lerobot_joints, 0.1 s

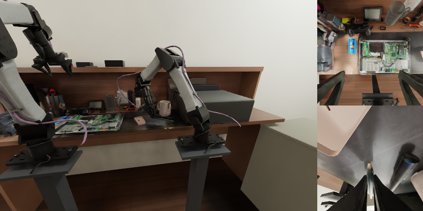R joints 36 124 89 -72 6 -23, 277 -125 36, -17 -25 -95, 87 -50 -2, 9. L joints 13 73 91 -80 6 11, 269 352 310, 48 0 -88, 0 -100 0, 90. Camera -395 -64 338, 94 -13 -32, -14 -99 0
{"right_j1.pos": 36.4, "right_j2.pos": 124.1, "right_j3.pos": 89.2, "right_j4.pos": -72.0, "right_j5.pos": 5.6, "right_j6.pos": -23.0, "right_grip.pos": 10, "left_j1.pos": 12.6, "left_j2.pos": 73.1, "left_j3.pos": 90.7, "left_j4.pos": -79.6, "left_j5.pos": 6.1, "left_j6.pos": 11.1, "left_grip.pos": 100}

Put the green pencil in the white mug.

{"right_j1.pos": 34.7, "right_j2.pos": 109.9, "right_j3.pos": 86.0, "right_j4.pos": -68.9, "right_j5.pos": 6.2, "right_j6.pos": -25.3, "right_grip.pos": 5, "left_j1.pos": 12.6, "left_j2.pos": 73.1, "left_j3.pos": 90.7, "left_j4.pos": -79.6, "left_j5.pos": 6.1, "left_j6.pos": 11.1, "left_grip.pos": 100}
